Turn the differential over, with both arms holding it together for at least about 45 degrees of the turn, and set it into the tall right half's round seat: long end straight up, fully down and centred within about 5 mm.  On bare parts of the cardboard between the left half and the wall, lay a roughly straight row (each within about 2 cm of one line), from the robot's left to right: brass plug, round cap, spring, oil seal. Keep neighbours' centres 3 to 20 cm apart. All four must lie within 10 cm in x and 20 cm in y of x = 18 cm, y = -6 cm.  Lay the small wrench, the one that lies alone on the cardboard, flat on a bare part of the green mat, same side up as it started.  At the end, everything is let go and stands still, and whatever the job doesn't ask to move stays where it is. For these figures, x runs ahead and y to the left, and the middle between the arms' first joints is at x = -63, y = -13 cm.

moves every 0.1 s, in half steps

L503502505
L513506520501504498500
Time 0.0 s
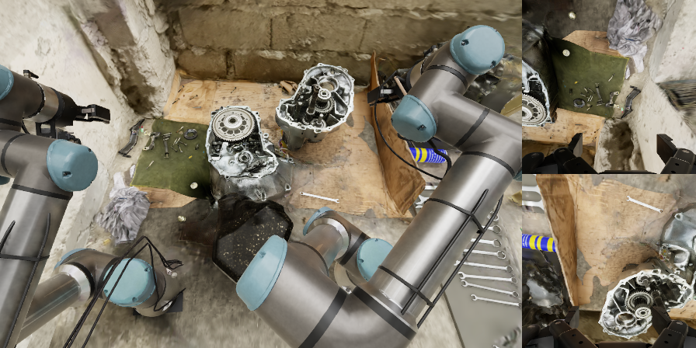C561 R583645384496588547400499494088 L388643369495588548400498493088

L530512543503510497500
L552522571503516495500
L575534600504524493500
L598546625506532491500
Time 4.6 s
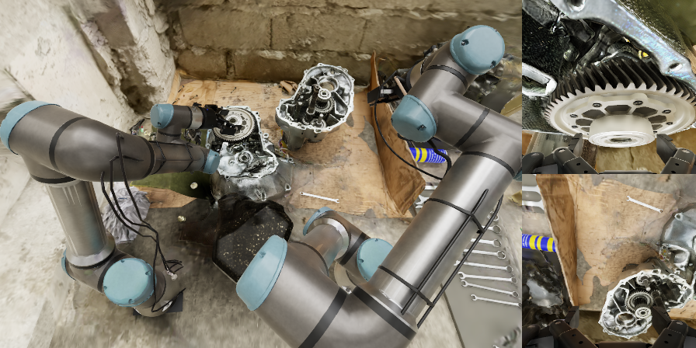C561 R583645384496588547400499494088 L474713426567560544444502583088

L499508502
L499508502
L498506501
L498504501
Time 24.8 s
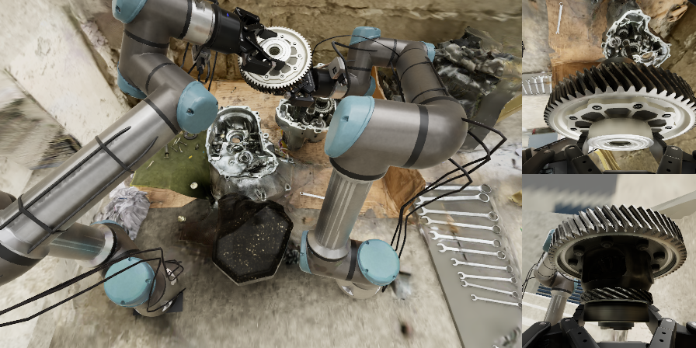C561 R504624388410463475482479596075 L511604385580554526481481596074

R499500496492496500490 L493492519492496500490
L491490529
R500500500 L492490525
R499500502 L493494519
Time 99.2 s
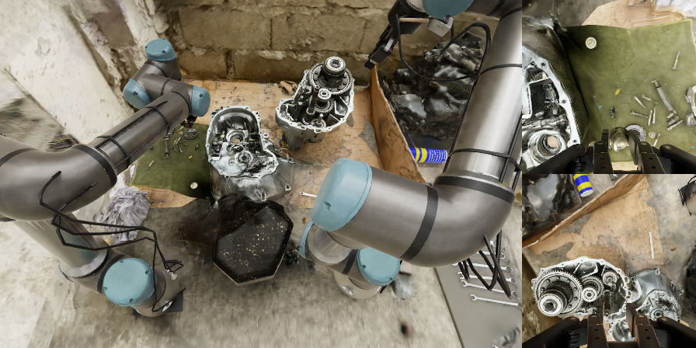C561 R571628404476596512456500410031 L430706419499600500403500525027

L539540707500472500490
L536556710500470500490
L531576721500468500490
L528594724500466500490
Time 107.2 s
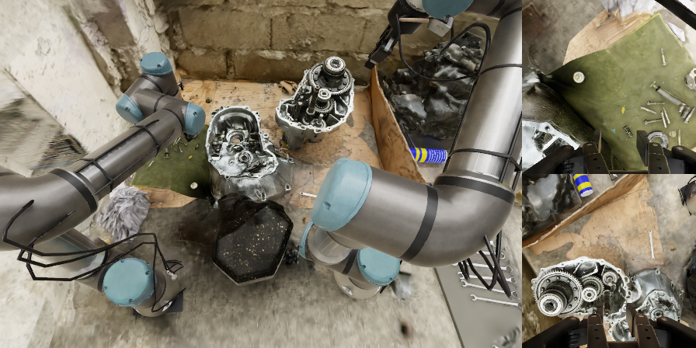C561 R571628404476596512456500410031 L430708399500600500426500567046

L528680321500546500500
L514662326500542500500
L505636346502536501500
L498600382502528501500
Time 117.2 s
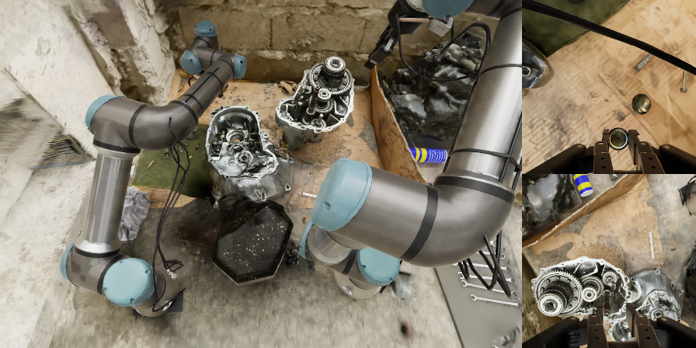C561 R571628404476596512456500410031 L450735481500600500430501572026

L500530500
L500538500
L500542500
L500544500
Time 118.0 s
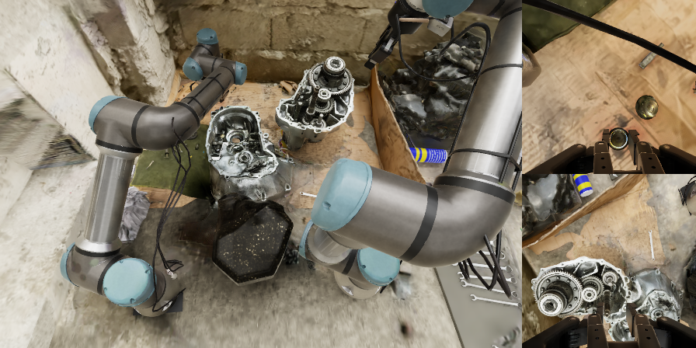C561 R571628404476596512456500410031 L450742481500600500430501572026

L498508499499500502517
L500504500499500502517
L500504500499500502517
L500502500500500500517
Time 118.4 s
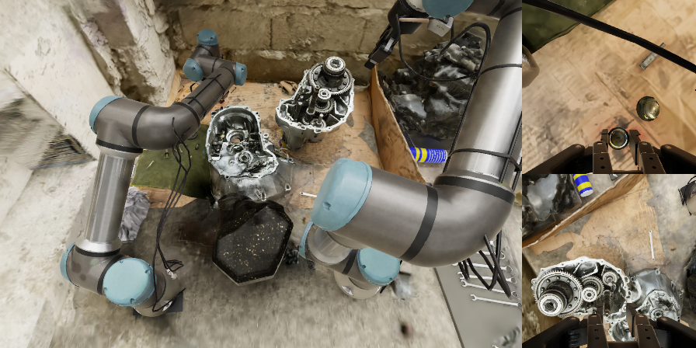C561 R571628404476596512456500410031 L450743481500600499430501572036

L500500500502500501514
hold
hold
hold
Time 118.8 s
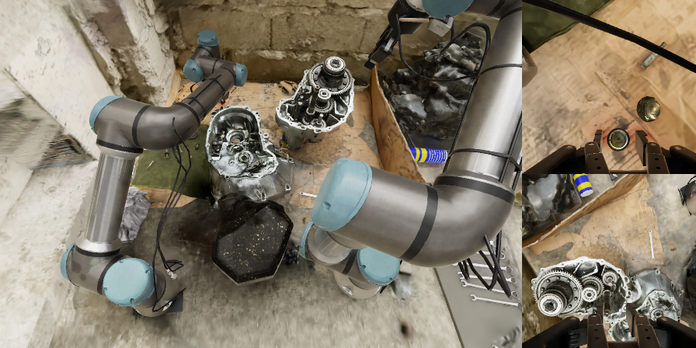C561 R571628404476596512456500410031 L450744481500600500430500572043

L500494500
L500494500
L500496500
hold
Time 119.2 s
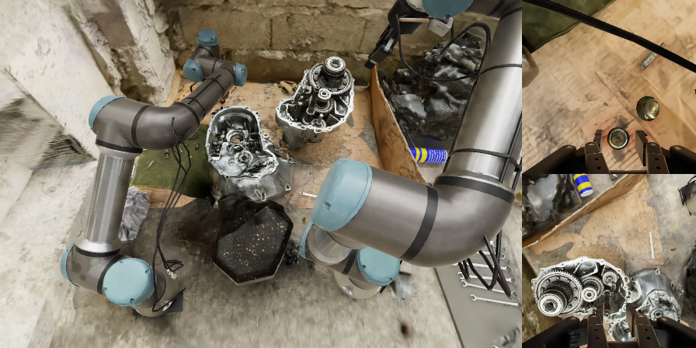C561 R571628404476596512456500410031 L450743481500600500430500572043

L500478500
L498456499
L485432486498506499500
L473412476500512500500
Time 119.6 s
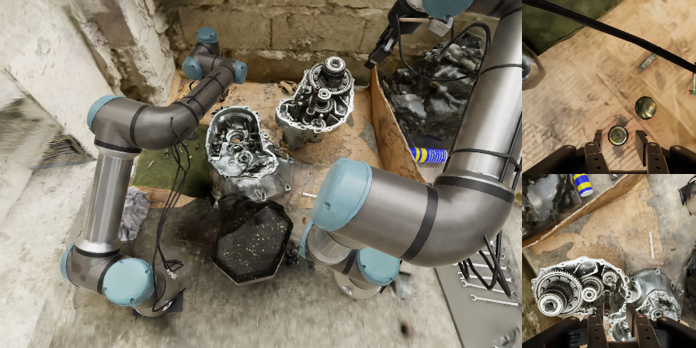C561 R571628404476596512456500410031 L449739481500600500431500572043

L449402456500522500500
L428400436500532500500
L416404424500536500500
L410408419500538500500
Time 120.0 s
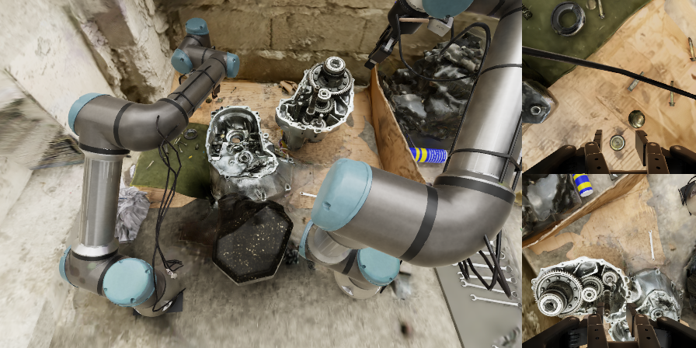C561 R571628404476596512456500410031 L442727474500600500439500580043

L420422427500534500500
L429436438500530500500
L451456456498522499500
L468474473498514499500
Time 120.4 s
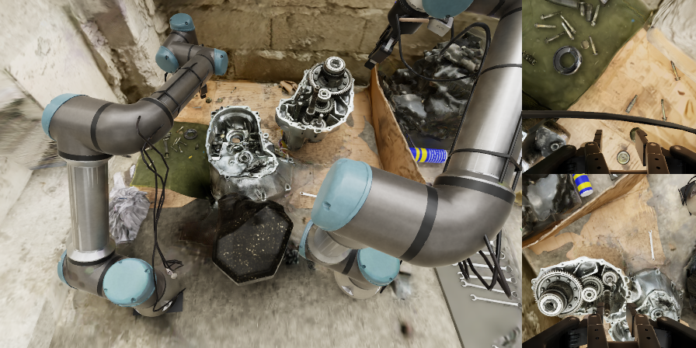C561 R571628404476596512456500410031 L434718467500600500450500587043

L481486485498508499500
L490494491
L495498495
hold
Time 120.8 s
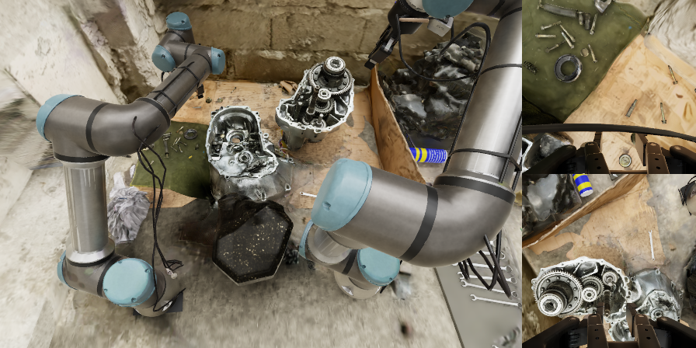C561 R571628404476596512456500410031 L432717465500600500452500588043

hold
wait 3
L501504496500502500500
L504510478500510500500
L507520450502522501500
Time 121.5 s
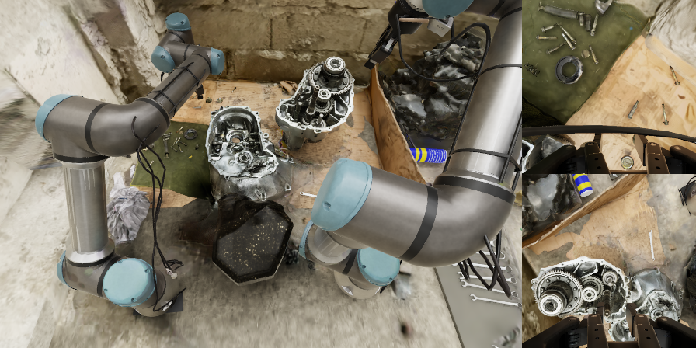C561 R571628404476596512456500410031 L432717465500600499453501588043

L511530418502536501500
L512542383502550501500
L510552352502560501500
L504560327500566500500
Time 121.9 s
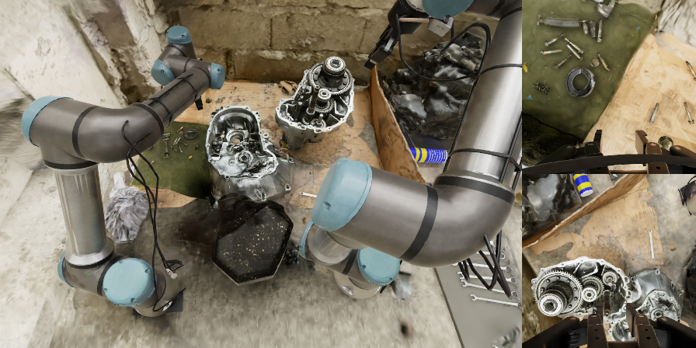C561 R571628404476596512456500410031 L433722452500600500470500596043

L497566311500570500500
L490566307500570500500
L486564315502564501500
L485554337502556501500
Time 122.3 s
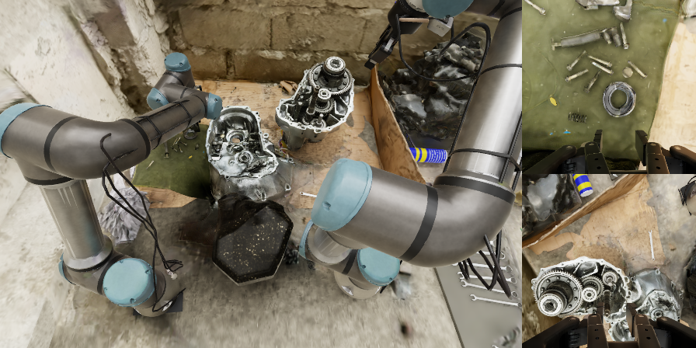C561 R571628404476596512456500410031 L432730429500600500498500600043

L485542374502542501500
L489528416502528501500
L494516453499516502500
L496508476499508502500
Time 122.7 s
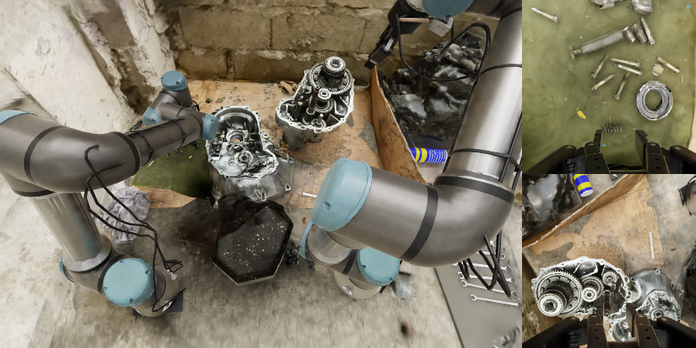C561 R571628404476596512456500410031 L431734417500600500512500599043

L499504489
L499502496
hold
hold
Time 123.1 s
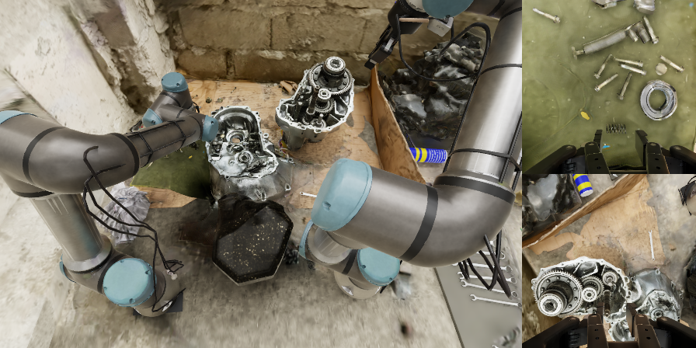C561 R571628404476596512456500410031 L431734416500600499513501599043

hold
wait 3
L498508501
L494518500
L492530500
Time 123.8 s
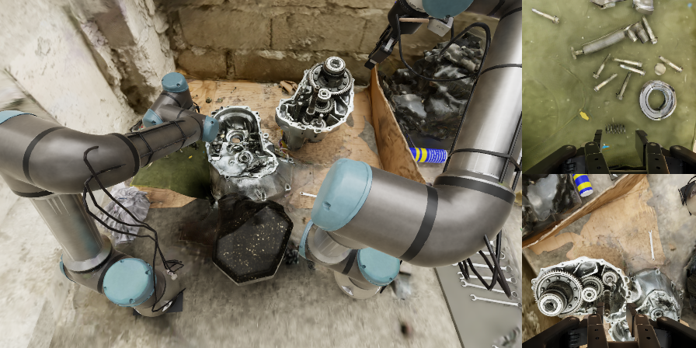C561 R571628404476596512456500410031 L431735416500600500514500599043

L490540497
L492544498
L494546498
L496540499
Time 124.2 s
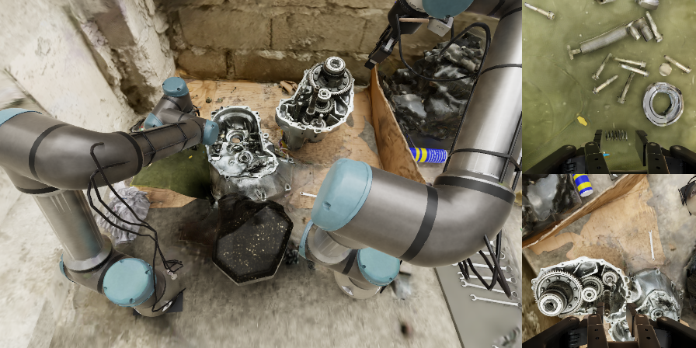C561 R571628404476596512456500410031 L430739416500600500513500599043

L498534499
L498524499
L498516499
L498510499
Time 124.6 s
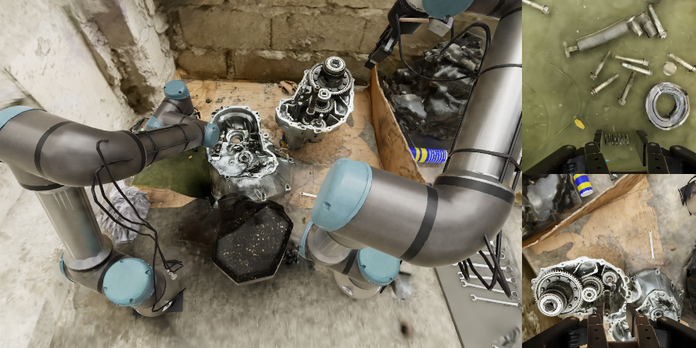C561 R571628404476596512456500410031 L430742416500600500513500599043

L499506498
L499502498500500500460
L499502498500500500460
L498500499500500500460
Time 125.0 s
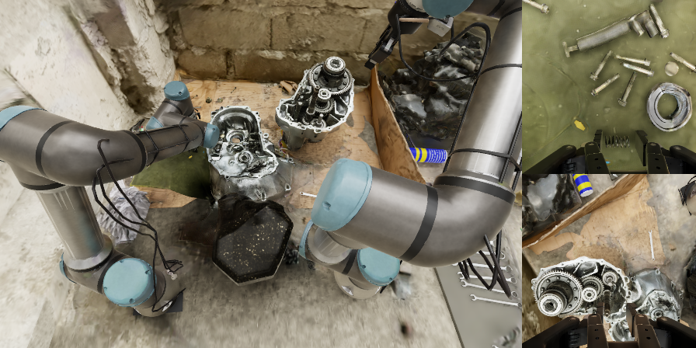C561 R571628404476596512456500410031 L430743416500600500513500599037

hold
L500498500500500500470
L500498500500500500470
L500498500500500500470
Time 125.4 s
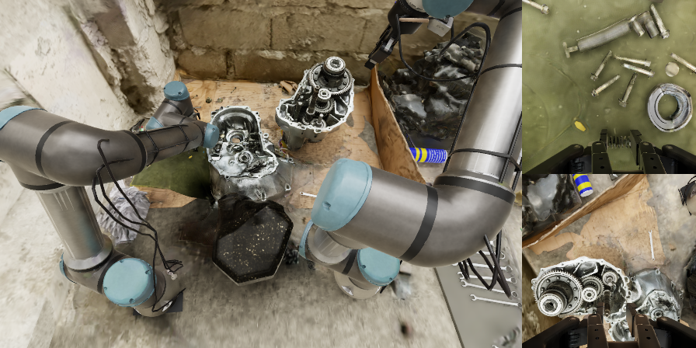C561 R571628404476596512456500410031 L430743416499600500513500599031

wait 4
L501474502
L503450505
L504424526501496498490
L506408547501492498490
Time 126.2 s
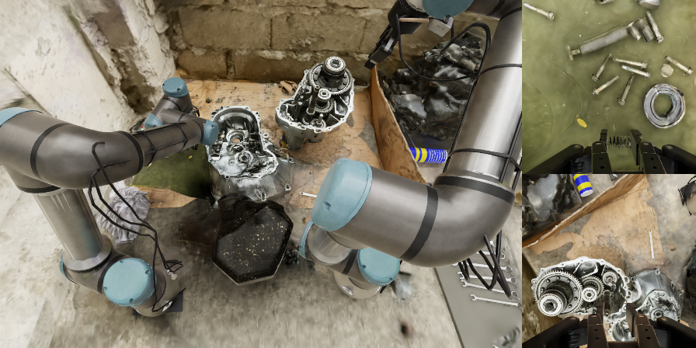C561 R571628404476596512456500410031 L430738417499600500513500599031

L508398579501484498490
L512394604500478500490
L515392626500474500490
L516394636500472500490
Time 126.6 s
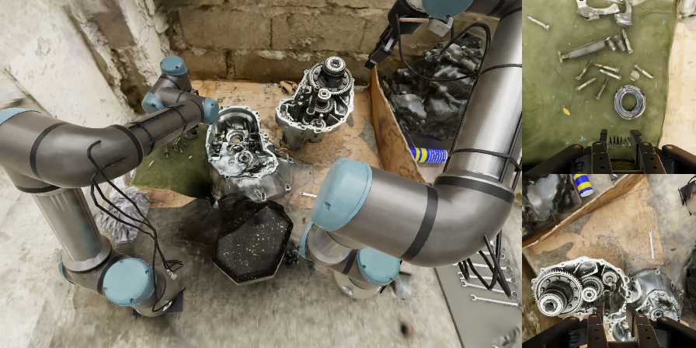C561 R571628404476596512456500410031 L431725428500600500505500600031

L516398638500470500490
L514400638500472500490
L512416619500474500490
L509430601500478500490
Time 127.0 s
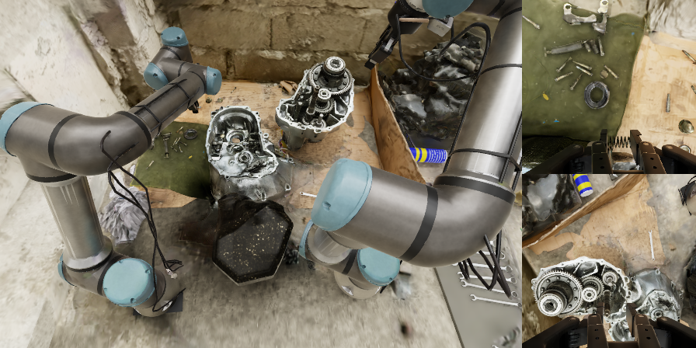C561 R571628404476596512456500410031 L433713444500600500494500600031

L507452570500486500490
L503472544500490500490
L502486523
L501496513
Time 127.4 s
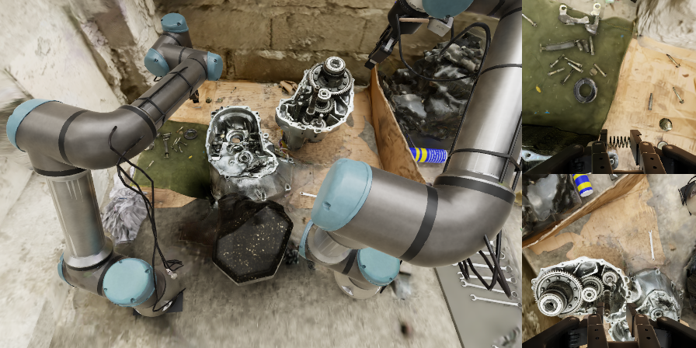C561 R571628404476596512456500410031 L433708451500600500489500599031

L500500506
L501502504
hold
hold
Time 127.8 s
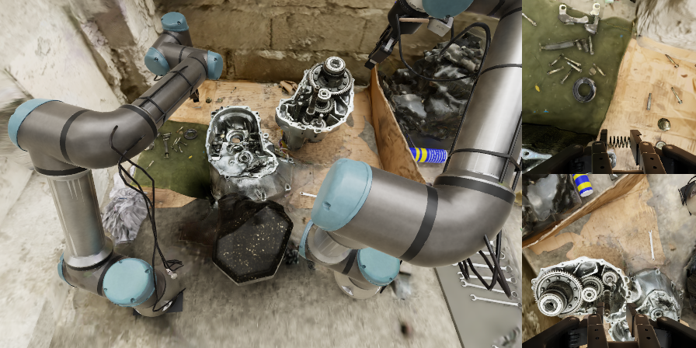C561 R571628404476596512456500410031 L433708451500600500488500599031

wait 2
L508506508
L530520537500492500490
L559540575500482500490
L595568612500472500490
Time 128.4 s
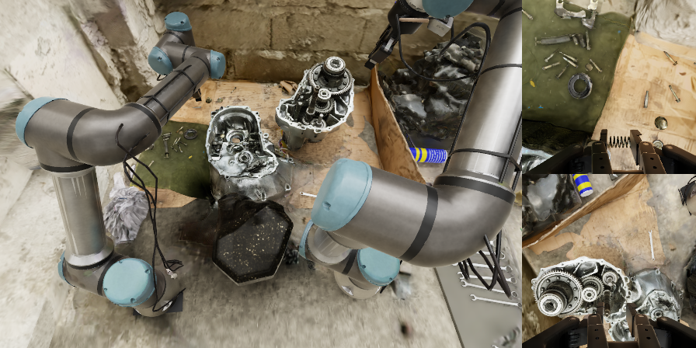C561 R571628404476596512456500410031 L436711455500600500485500599031

L623594638500464500490
L641618648500460500490
L645630641500458500490
L634626622500462500490
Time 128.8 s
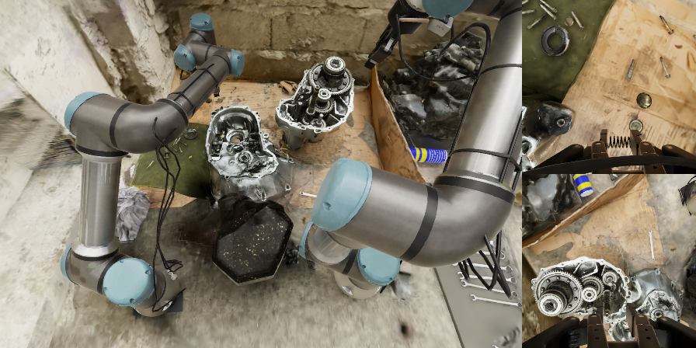C561 R571628404476596512456500410031 L449721471500600500472500596031

L607604590500470500490
L572572556500480500490
L543544532500488500490
L525524515500494500490
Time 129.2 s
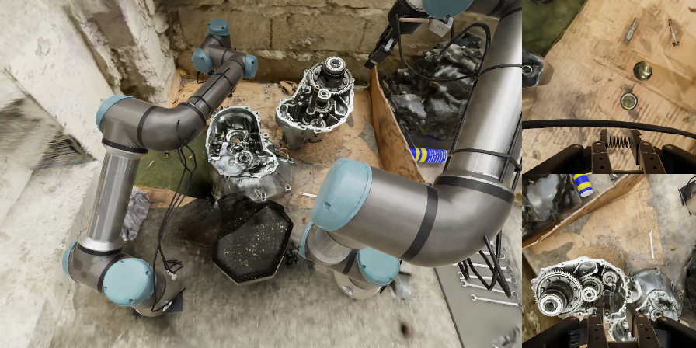C561 R571628404476596512456500410031 L461733481500600500460500592031

L513512505
L508504502
L504502501
hold
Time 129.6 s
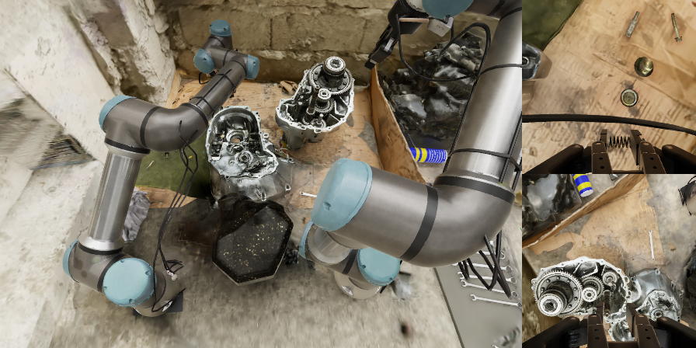C561 R571628404476596512456500410031 L462734482500600500459500591031

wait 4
L500510500
L500520500
L500530500
L501540498
L501544498
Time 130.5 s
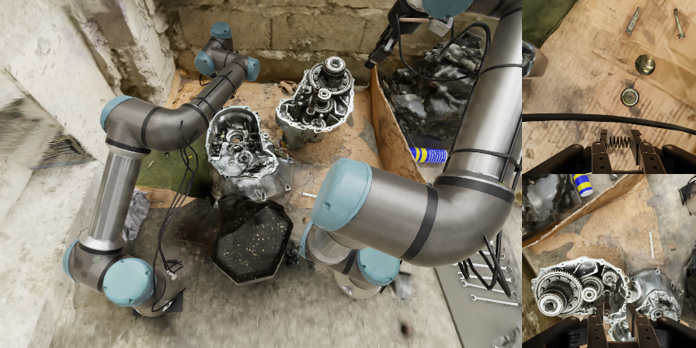C561 R571628404476596512456500410031 L463737482500600500459500591031

L501544498
L499538498
L499530498
L498522499
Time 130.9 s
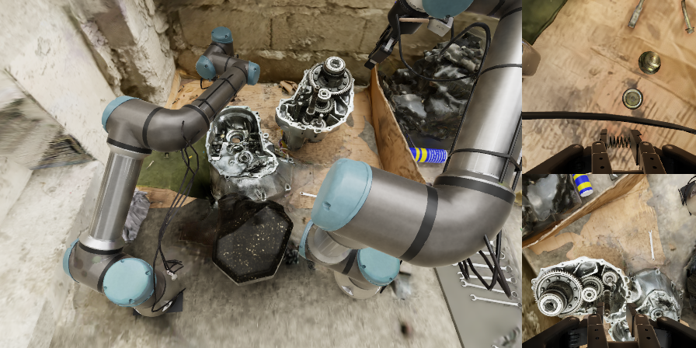C561 R571628404476596512456500410031 L463741482500600500459500591031

L498514499
L498510499500500500517
L498506499500500500517
L498504499500500500517
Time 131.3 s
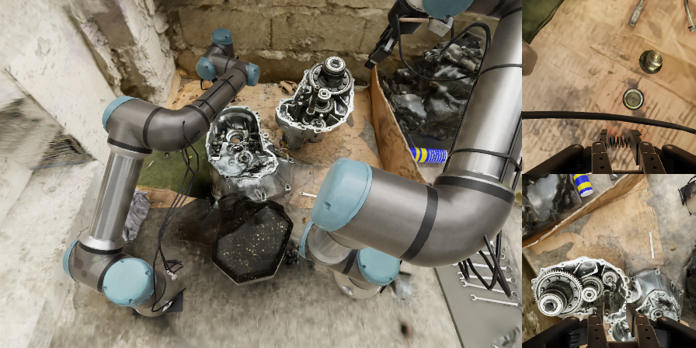C561 R571628404476596512456500410031 L463742482500600500459500591032

L498504499500500500517
L500502500500500500514
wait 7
L498478499
L496456499
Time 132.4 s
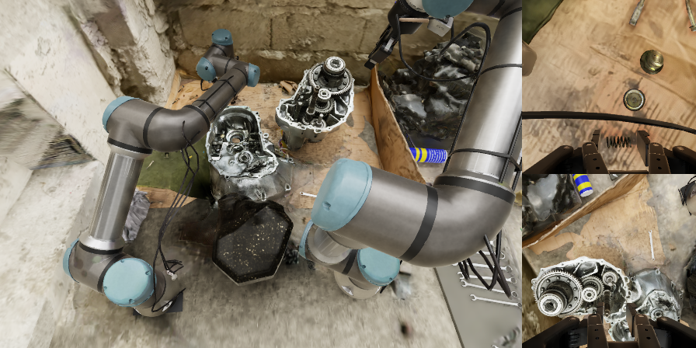C561 R571628404476596512456500410031 L463743482500600500459500591047

L484430492500500500527
L471408486500500500527
L443396473500500500527
L419394460500500500527
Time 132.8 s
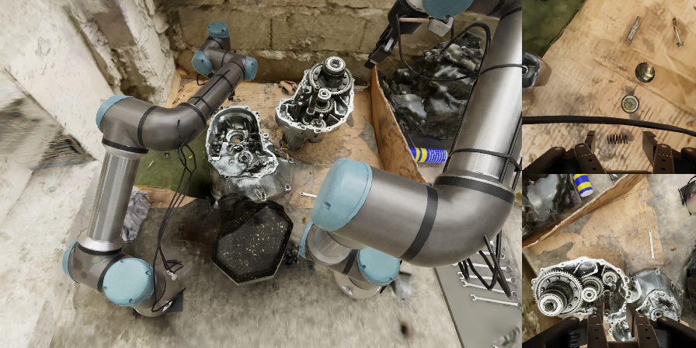C561 R571628404476596512456500410031 L459734480500600500459500591067

L400396449500500500514
L387396442
L385400441
L387404442
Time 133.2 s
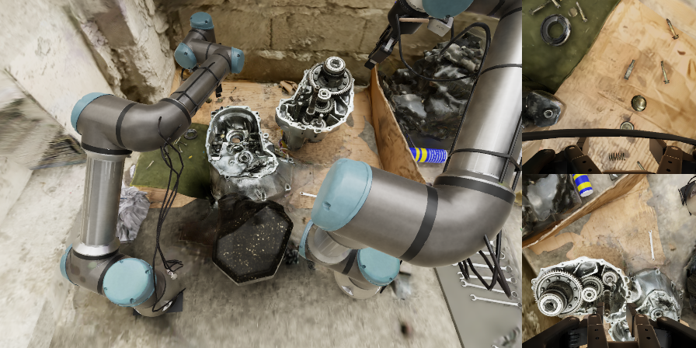C561 R571628404476596512456500410031 L447722474500600499459500591074

L403418450
L418430456
L444452469
L466468481
